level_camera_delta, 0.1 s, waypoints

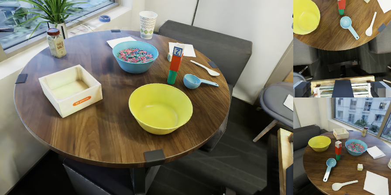R 341 112 412, 2 100 -2, 54 1 84, 78. Camera 410, 6 67 74, 100 -9 0

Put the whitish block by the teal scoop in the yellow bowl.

R478525533
